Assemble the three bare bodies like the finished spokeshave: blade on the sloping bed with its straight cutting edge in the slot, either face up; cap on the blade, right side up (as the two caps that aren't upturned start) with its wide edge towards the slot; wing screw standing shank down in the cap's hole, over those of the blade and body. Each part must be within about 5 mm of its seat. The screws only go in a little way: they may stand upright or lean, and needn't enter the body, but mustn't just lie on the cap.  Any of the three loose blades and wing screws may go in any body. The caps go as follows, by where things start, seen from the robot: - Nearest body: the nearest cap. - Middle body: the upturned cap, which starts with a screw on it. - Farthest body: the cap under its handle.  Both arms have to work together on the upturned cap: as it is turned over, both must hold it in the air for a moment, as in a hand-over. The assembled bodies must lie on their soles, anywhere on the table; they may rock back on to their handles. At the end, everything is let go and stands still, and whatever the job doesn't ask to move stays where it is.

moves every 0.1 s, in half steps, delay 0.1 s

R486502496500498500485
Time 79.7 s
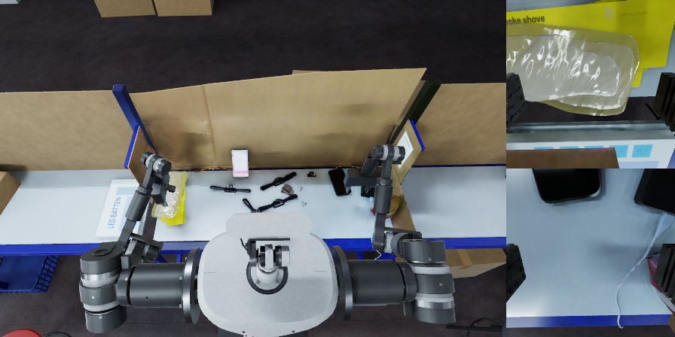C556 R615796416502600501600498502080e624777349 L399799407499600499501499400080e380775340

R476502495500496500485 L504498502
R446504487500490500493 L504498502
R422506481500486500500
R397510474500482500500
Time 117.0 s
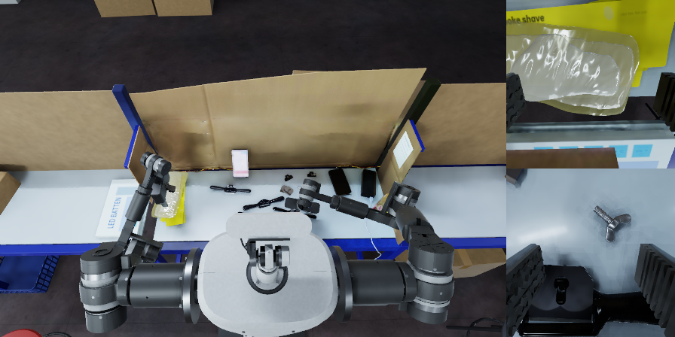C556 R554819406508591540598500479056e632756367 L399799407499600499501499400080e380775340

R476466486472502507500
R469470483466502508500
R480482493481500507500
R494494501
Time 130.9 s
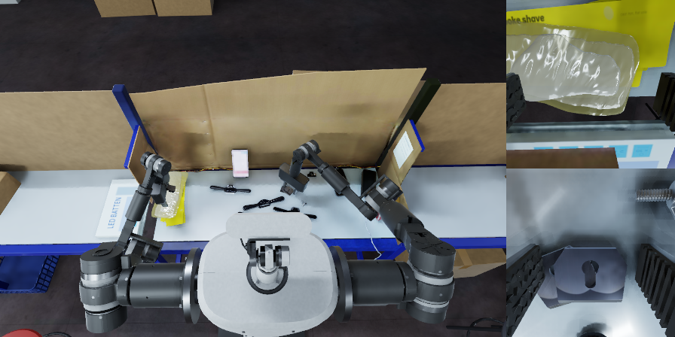C556 R543823433496600502577504436056e609753374 L399799407499600499501499400080e380775340

R499502498
hold
R500502500
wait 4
R500500500500500500495
R500500500500500500495
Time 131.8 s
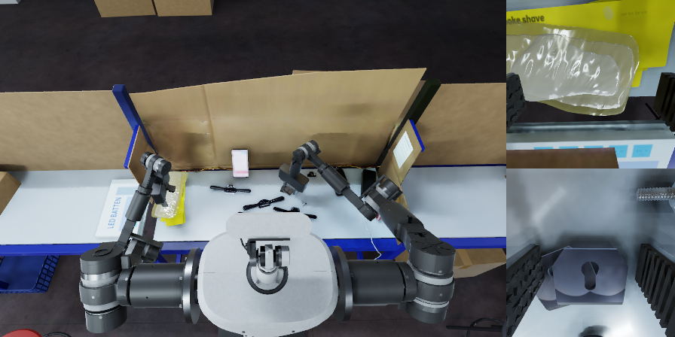C556 R543824433496600502577504437055e609753373 L399799407499600499501499400080e380775340

R500500500500500500492
R500500500500500500492
R500500500500500500492
R500500500500500500492
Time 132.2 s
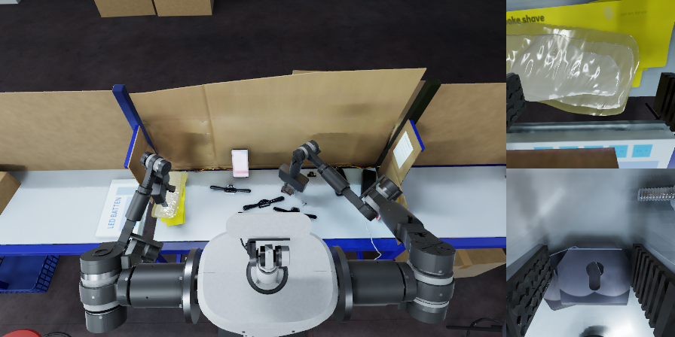C556 R543824433496600503577504437046e609753373 L399799407499600499501499400080e380775340

R500500500500500500492
R500500500500500500492
R500500500500500500495
R500500500500500500495
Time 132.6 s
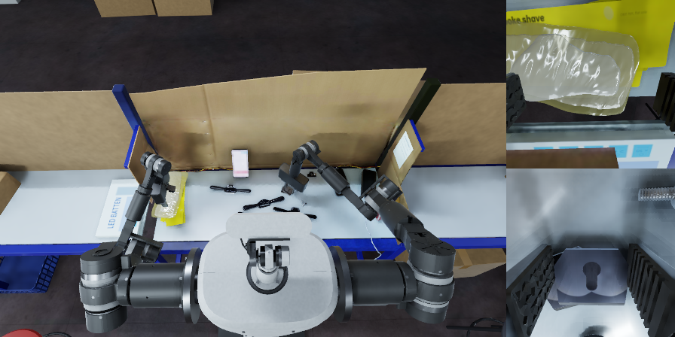C556 R543824433496600503577505437043e609753373 L399799407499600499501499400080e380775340

R500500500500500500506
hold
hold
hold
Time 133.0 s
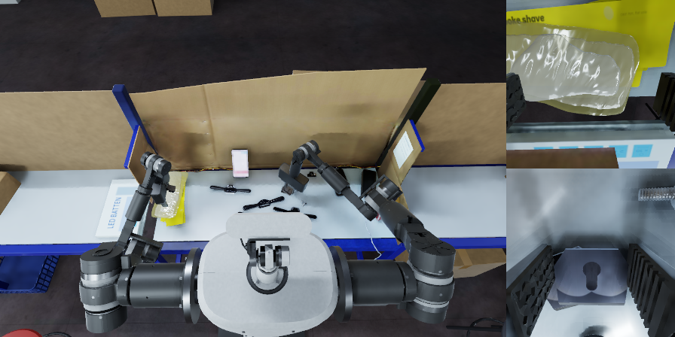C556 R543824433496600503577505437043e609753374 L399799407499600499501499400080e380775340

R500496500
R501492502
R497480499
R493468495503498498500
R478462474508494493500
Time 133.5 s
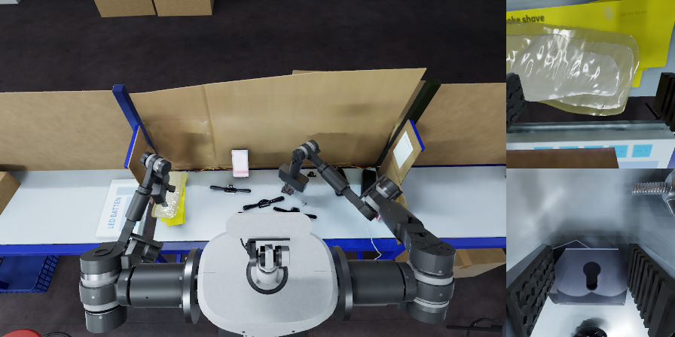C556 R543822432497600502577504437043e609753374 L399799407499600499501499400080e380775340

R463464452510490490500
R442474425514482485500
R428482408518478480500
R420488398517476478500
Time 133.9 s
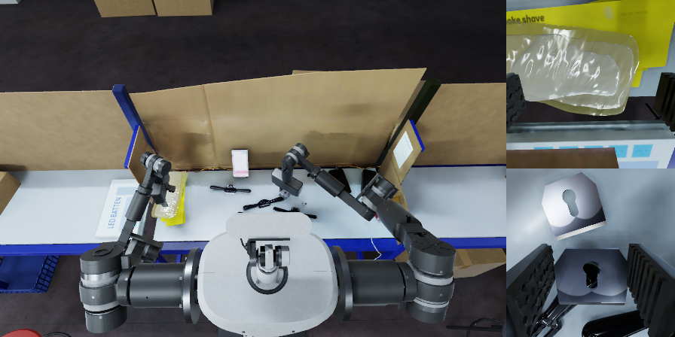C556 R535815421507599511583501444043e605753373 L399799407499600499501499400080e380775340

R416488396517476478500e417522472
R415488394518476480500e408522465
R412490389517476481500
R418490399517478481500
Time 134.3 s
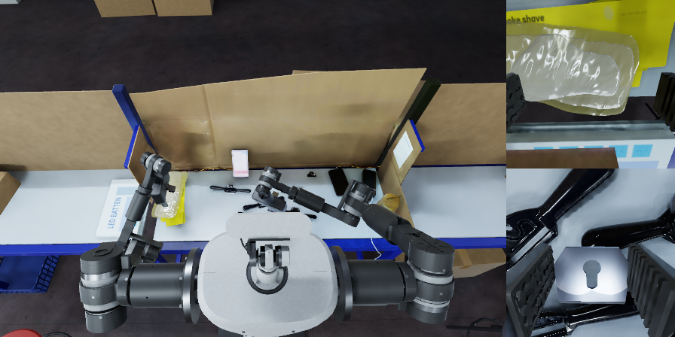C556 R520813400520594527590493457043e589756368 L399799407499600499501499400080e380775340

R421488407517478481500
R441492435513482486500
R457496458508486491500
R480500486506494494500e473504481
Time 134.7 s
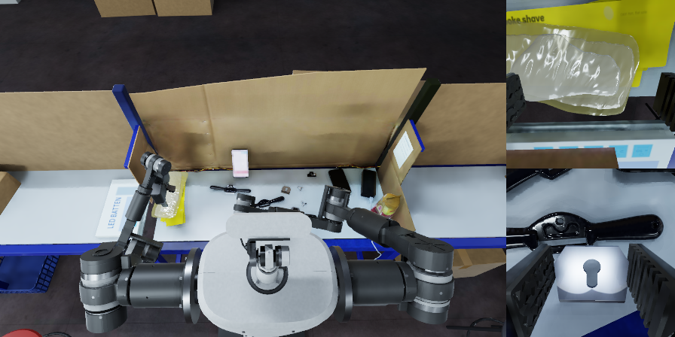C556 R507811384527588539594486469043e573756362 L399799407499600499501499400080e380775340

R492500502e491506489
hold
hold
hold
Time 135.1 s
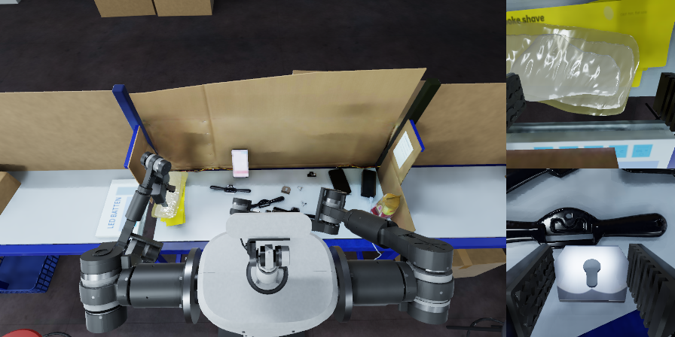C556 R505811384527587542594485470043e570756360 L399799407499600499501499400080e380775340

hold
R507500519512500497500
R512500537525498495500
R515504549534498492500
R517506557542498492500
R507514535525498495500e498514485
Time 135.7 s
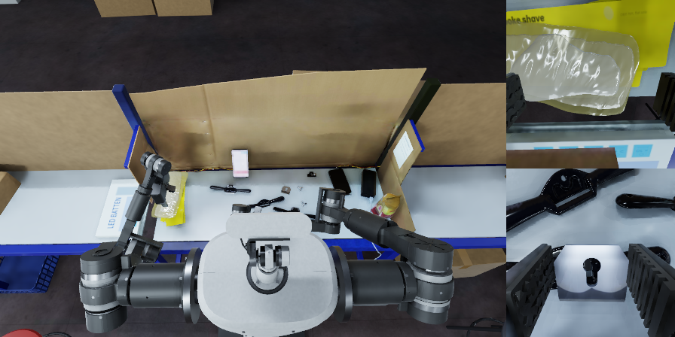C556 R508812392531576558594487467043e571756360 L399799407499600499501499400080e380775340

R495520512508498498500e494520478
R496516498
R498504497
hold
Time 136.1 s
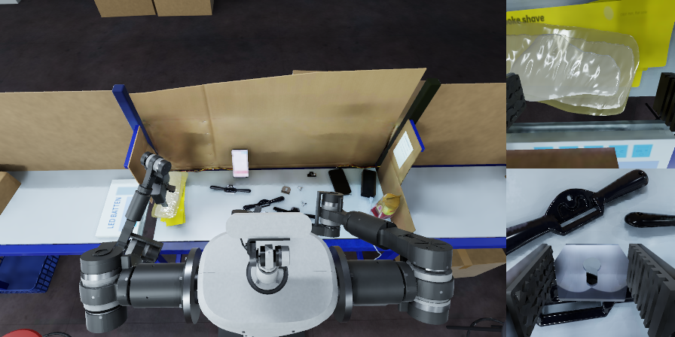C556 R508814396531570564594488467043e570758358 L399799407499600499501499400080e380775340

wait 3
R500504500
R498508501
R497516502
R496520500
R493516500500498500500e496514481
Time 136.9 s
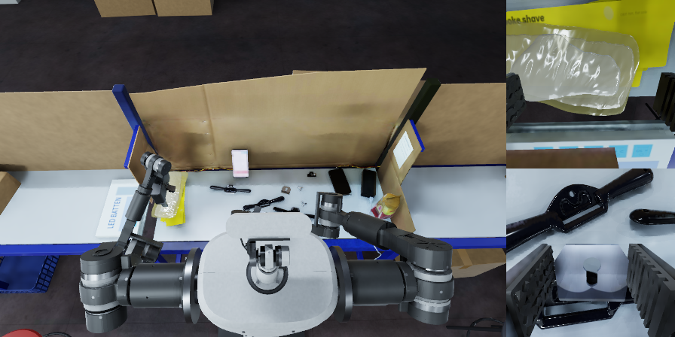C556 R507816396531570564594488467043e570759357 L399799407499600499501499400080e380775340

R489512502e493514481
R491510501498496504500
R491506501498492508500
R497506502499488514500
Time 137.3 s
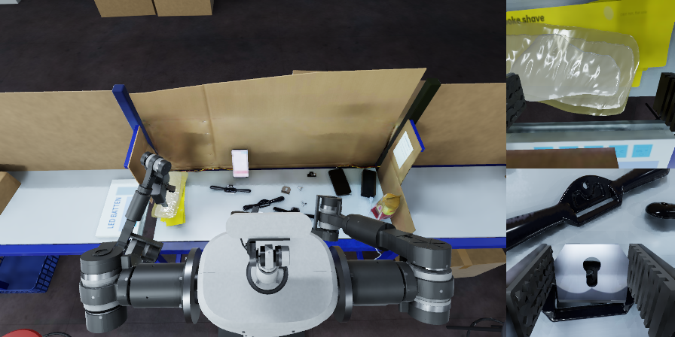C556 R505818397527571565595490470043e570761355 L399799407499600499501499400080e380775340

R504508502498484517500
R508508502497490511500e548522500
R508508502498496504500e525518492
R503506498
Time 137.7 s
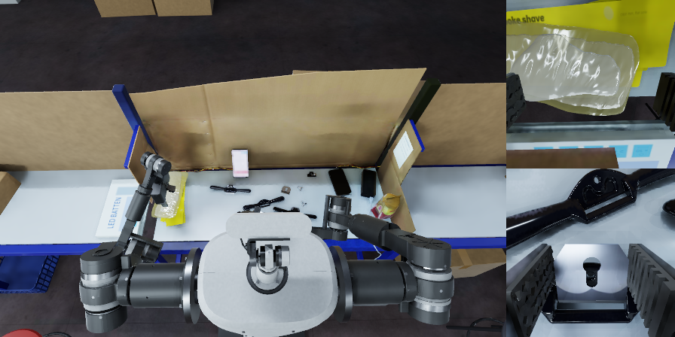C556 R504819397515574566598499479043e579764357 L399799407499600499501499400080e380775340

hold
hold
hold
R500500500500500500514
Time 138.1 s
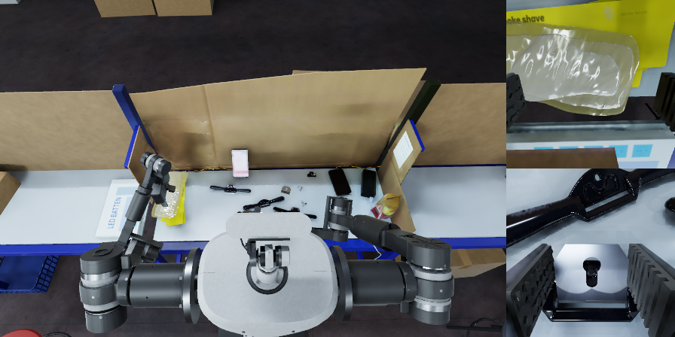C556 R504819397515574566598499479043e579765356 L399799407499600499501499400080e380775340

R500500500500500500512
hold
R500498500
R498492497
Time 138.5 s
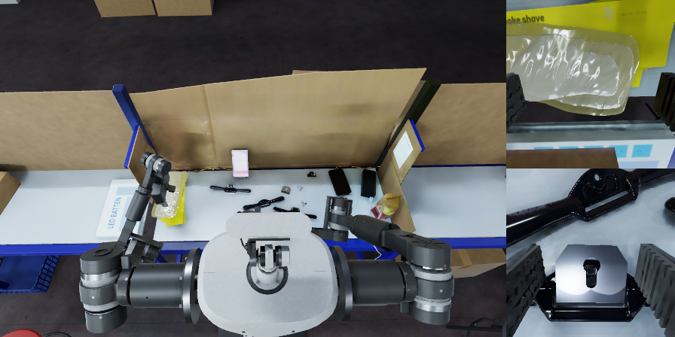C556 R505820397515574566598499479056e579765356 L399799407499600499501499400080e380775340

R498488492
R509482495495500503500e515508498
R522478499489500504500e530508503
R535486508485502506500
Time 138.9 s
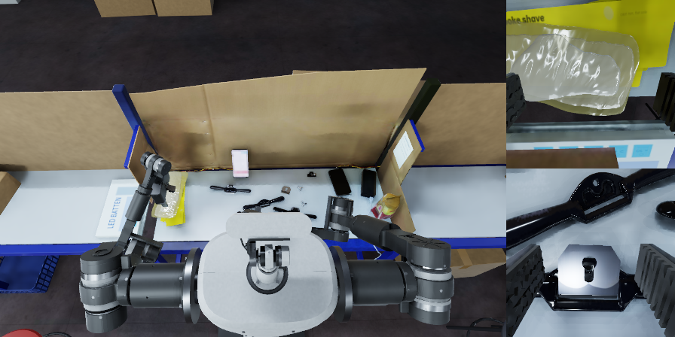C556 R506816396514577562598500479056e582765357 L399799407499600499501499400080e380775340

R536494514485502506500
R525506515489502504500
R512516512492502502500
R506518510486500504500
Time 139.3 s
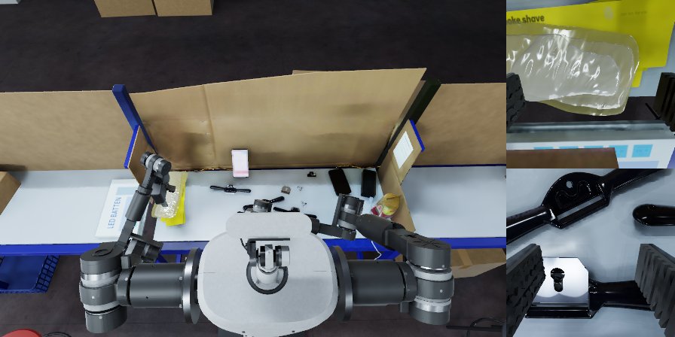C556 R511817397511582556598501479056e588766358 L399799407499600499501499400080e380775340

R504514511481500504500
R506510515481502504500
R503510512483502503500
R503506510489502502500
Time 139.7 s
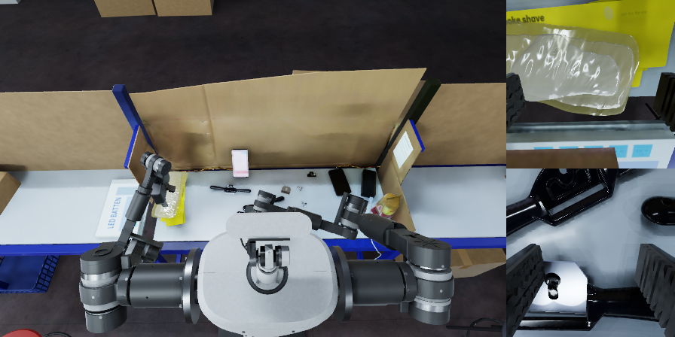C556 R511820399509589544598501479056e590766359 L399799407499600499501499400080e380775340

R503504505
hold
hold
R500500500
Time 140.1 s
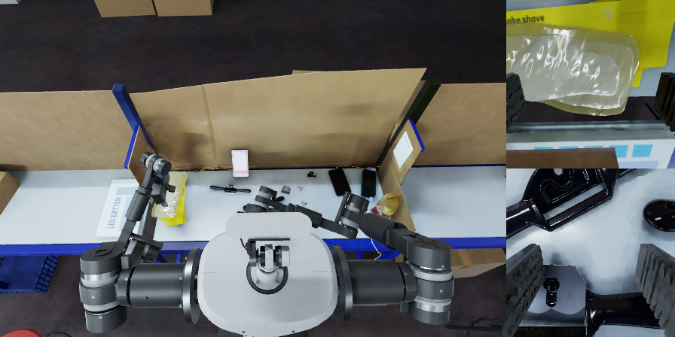C556 R512821400509591541598500478056e590765360 L399799407499600499501499400080e380775340

R500498500
R500496500
hold
R498496501
R498496501
R500496500
R500496500
R500496500
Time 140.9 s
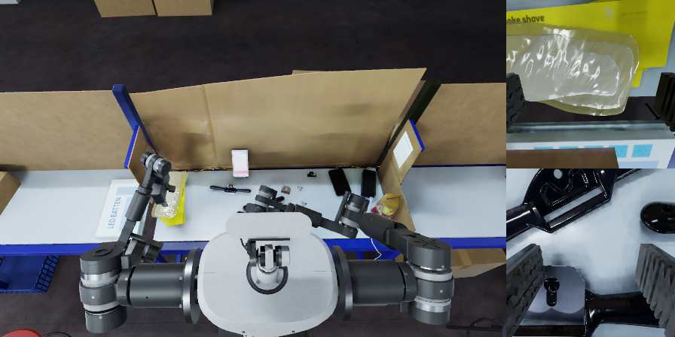C556 R512820400509591541598500478056e590765360 L399799407499600499501499400080e380775340

R500494500
R493482495490500503500
R485470490480500505500
R476466486472500507500
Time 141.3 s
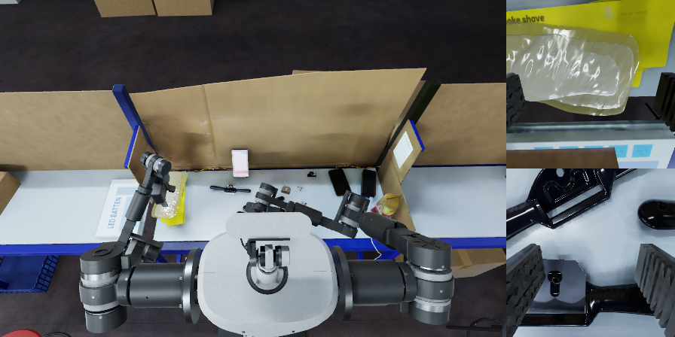C556 R511817399508593536598500478056e589764361 L399799407499600499501499400080e380775340

R468470481466500508500
R480482489480502505500
R493492500
hold
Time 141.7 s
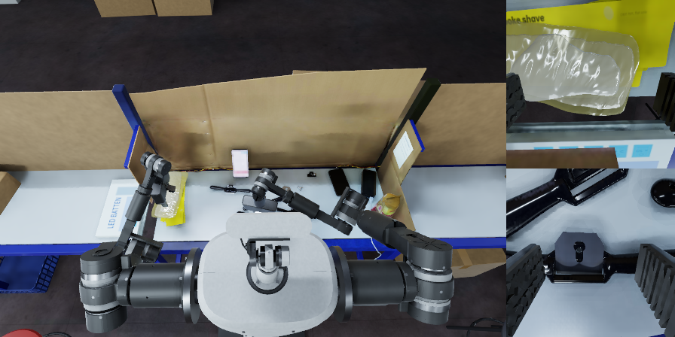C556 R507813397504598520598500478056e585761362 L399799407499600499501499400080e380775340

hold
hold
R512502497498500501515
R525502495497498502515
R557502490494498501505
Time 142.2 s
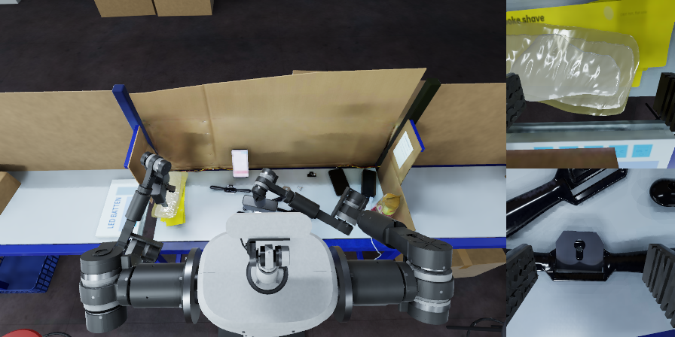C556 R508812396504598520598501479068e587762362 L399799407499600499501499400080e380775340

R581500485491498501500
R609502481491498501500
R621502478489496502500
R630502477487496501500
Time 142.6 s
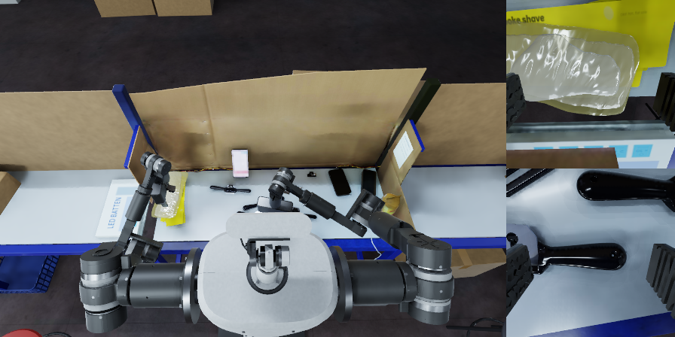C556 R528812391501599512598501482070e605766361 L399799407499600499501499400080e380775340

R631500479487498501500e615518475
R621504481489498502500e607514470
R611510480489498502500
R584514486493498500500
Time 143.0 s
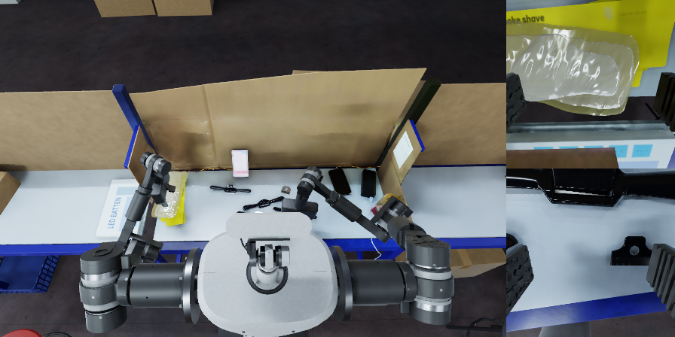C556 R549812387500600503599501484070e624768358 L399799407499600499501499400080e380775340

R562520492495500499500
R529520495
R511518498
R502508499e508494502
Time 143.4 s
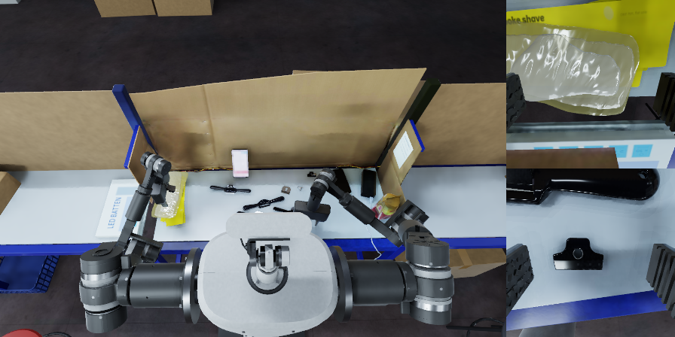C556 R560815385500600500599500485070e635768354 L399799407499600499501499400080e380775340

Re507492505
hold
hold
hold
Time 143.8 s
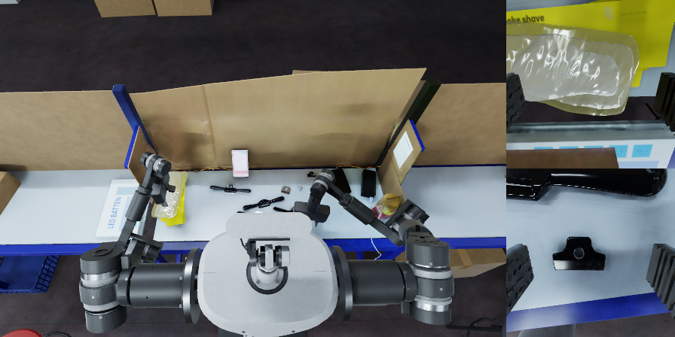C556 R559816385500600500599500485070e636768354 L399799407499600499501499400080e380775340

R495510499500500500495
R490520499500500500495
R486530499500502500492
R483536498498502501492
R488528495498500501492
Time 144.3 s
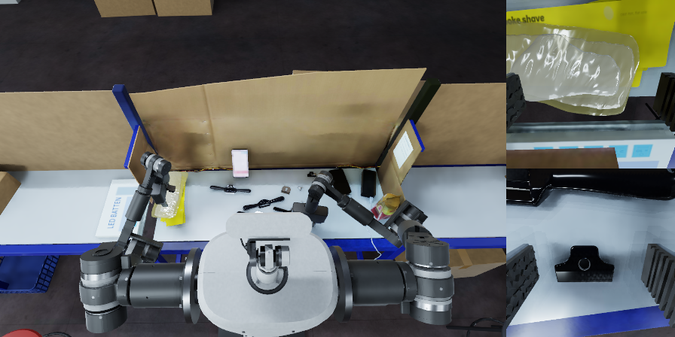C556 R558821386500600500599500484063e635769354 L399799407499600499501499400080e380775340

R494516497500500500494
R497506499e505494504
Re506492506
hold
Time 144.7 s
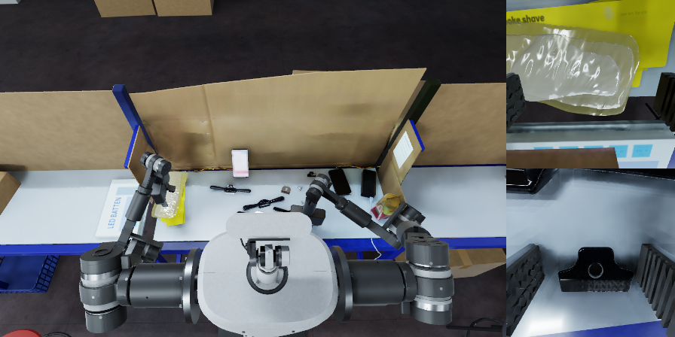C556 R556824385500600500599500484057e634770353 L399799407499600499501499400080e380775340

hold
hold
R503500501500500500495
R504500500500500500495
R504500500500500500492
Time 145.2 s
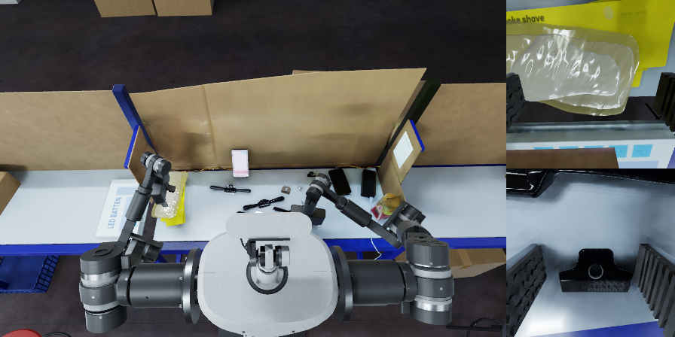C556 R556824385500600500599500484054e634769353 L399799407499600499501499400080e380775340

R505500501500500500492
R504500502500500500492
R501500502500500500492
R500500500500500500492e506492506
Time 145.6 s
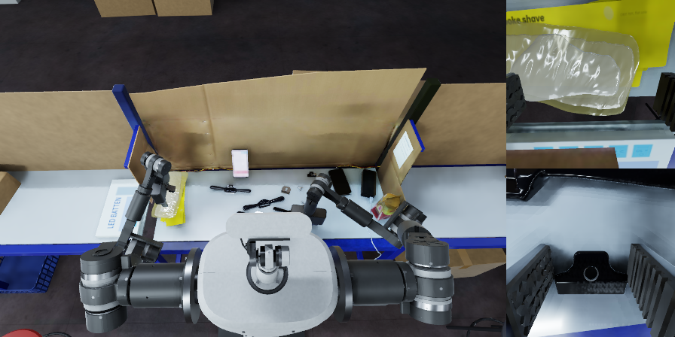C556 R557824385500600500599500484045e635769353 L399799407499600499501499400080e380775340

R500500500500500500492e506492506
R501500502500500500495
R500500500500500500495
R500500500500500500506
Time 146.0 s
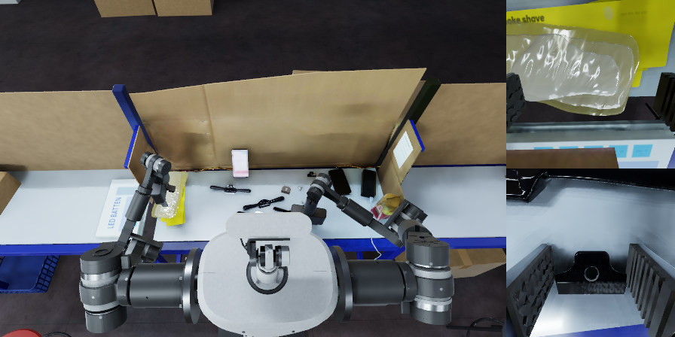C556 R557824385500600500599500484043e635768354 L399799407499600499501499400080e380775340

R499494498
R499488498
R487476501503500501500
R473464502
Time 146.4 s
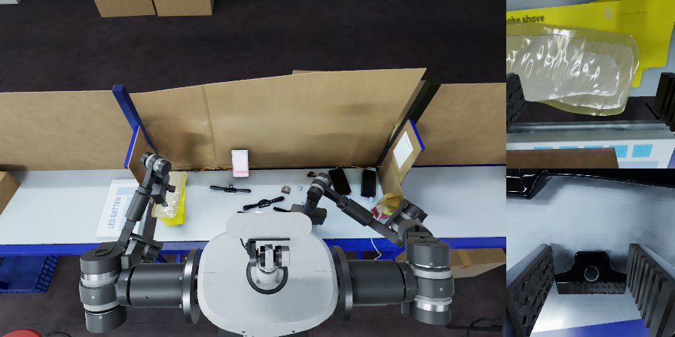C556 R557822385500600500599500483044e634768355 L399799407499600499501499400080e380775340

R439460506506500503500
R410462508509500504500
R381470507510500506500
R368476507512502505500
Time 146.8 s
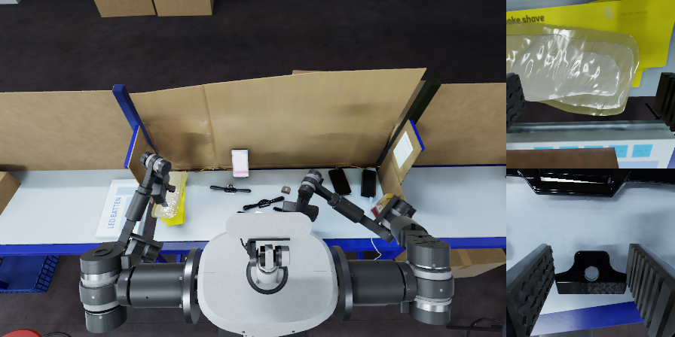C556 R544815386499600505598502482044e623767359 L399799407499600499501499400080e380775340

R362478506512502505500
R360478505511500507500
R366480504511500507500
R372482503512502505500
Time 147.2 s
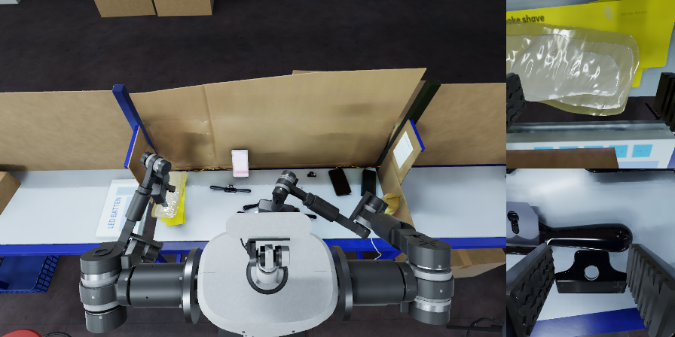C556 R518812389496599514598507480044e601766361 L399799407499600499501499400080e380775340

R405490500508500502500e416492487
R436496498506500503500e445498486
R473504497
R498508497
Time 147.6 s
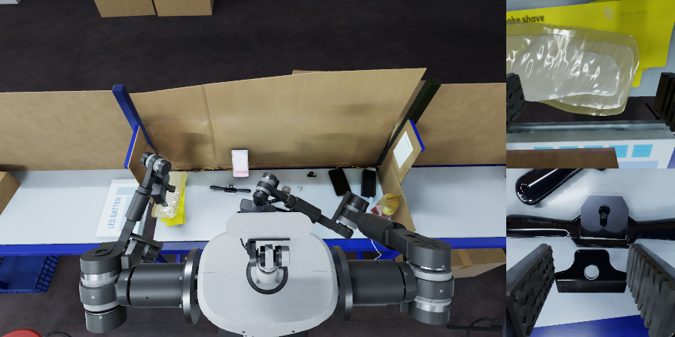C556 R501810390494598520597511480044e586765360 L399799407499600499501499400080e380775340

R503506498
hold
hold
hold
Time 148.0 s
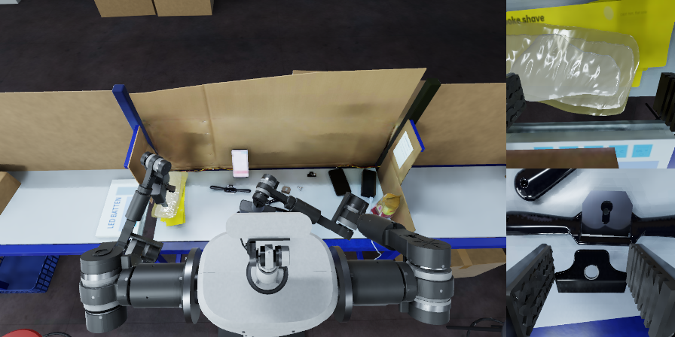C556 R501811389493598520597511480044e586765359 L399799407499600499501499400080e380775340

R497510515494498501500
R496518533489498502500
R500528544487500501500
R501532546487500501500
R511526526491500501500
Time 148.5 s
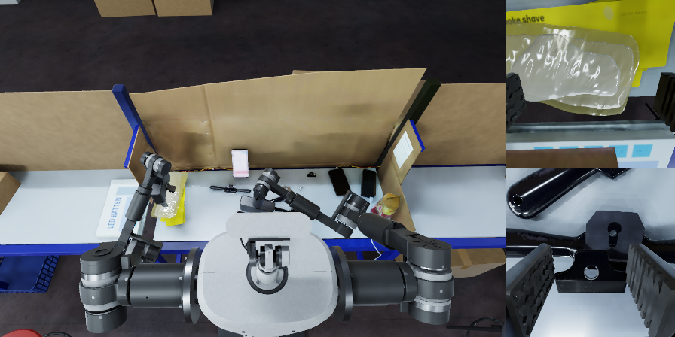C556 R501816396492599513598510480044e586764360 L399799407499600499501499400080e380775340

R516518507
R510510501
R504504500
hold
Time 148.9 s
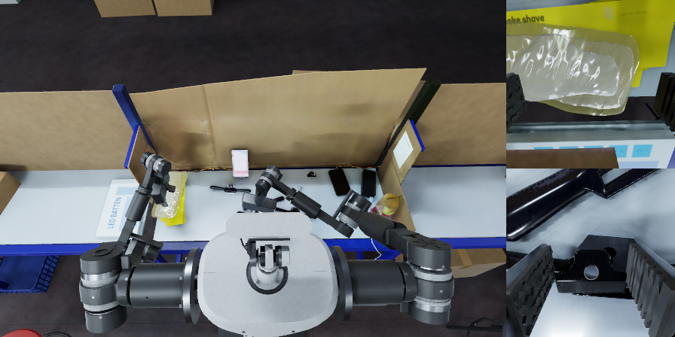C556 R502819398492599510597510480044e587764361 L399799407499600499501499400080e380775340

hold
R504502500501502502500
R509506499
R513508499
R513508499
